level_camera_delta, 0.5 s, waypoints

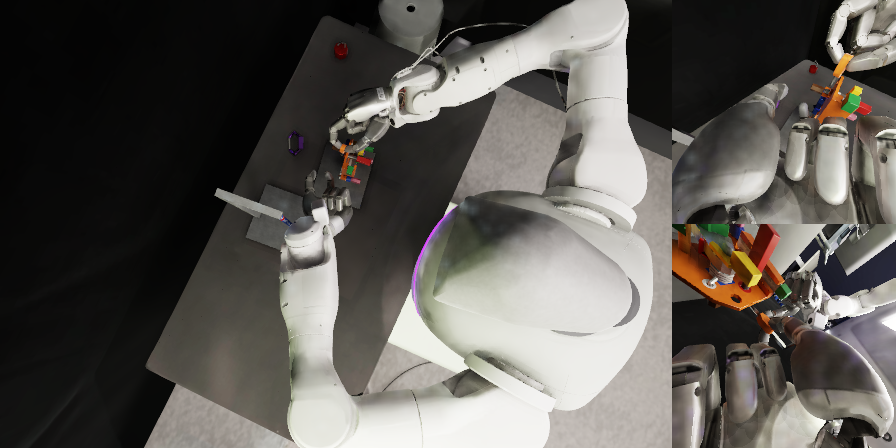R 16 848 260, -46 55 -70, 84 1 -54, 7, tips -46 -80 194, -45 -92 194, -29 -70 100, -9 -76 95, 8 -85 85. L -37 887 207, -13 5 99, 76 64 7, 30, tips -47 77 194, -44 115 194, -23 78 97, -4 79 90, 17 85 83. Camera 1089, 0 100 9, 100 0 0

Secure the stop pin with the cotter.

R501504500503500499493t500500500i500500500 L500500500500500500502t500500500i500499500m500500500
